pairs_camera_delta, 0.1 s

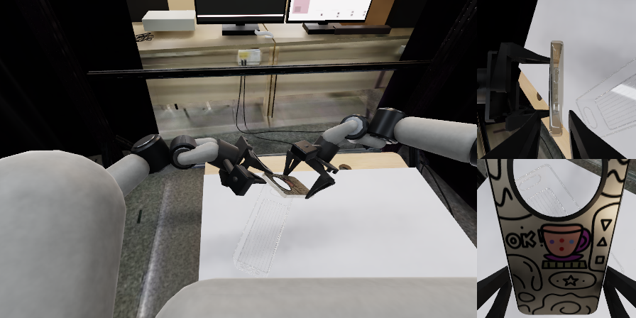R 150 65 604, -53 80 29, -57 -58 57, 79. L 61 38 540, 83 40 38, -52 81 28, 24. Base. Camera 665, 0 -70 -72

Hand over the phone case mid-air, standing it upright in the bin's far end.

R: grip=-7 | L: position x=+0 y=+0 z=+1 rotation rx=-0.1 ry=-0.2 rz=-0.1 grip=-13 | base forward=+0 left=+0 turn_left=+0.0
